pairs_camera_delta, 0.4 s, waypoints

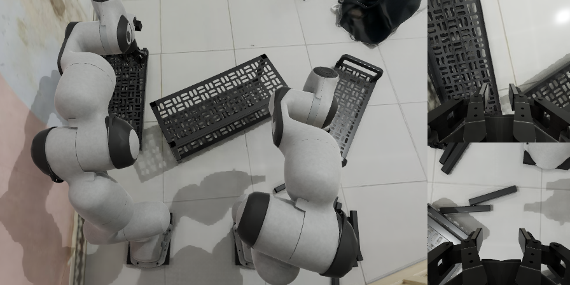R 319 -2 1011, 1 61 80, -99 11 -7, 50. L -316 -317 1067, 0 33 95, 99 15 -5, 30. Camera 1190, 1 -35 -94

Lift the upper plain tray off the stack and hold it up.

R: position x=+27 y=+15 z=+8 rotation rx=-5.8 ry=+6.2 rz=+16.0 | L: position x=-19 y=-40 z=+48 rotation rx=-1.5 ry=-4.0 rz=-9.6 grip=+1
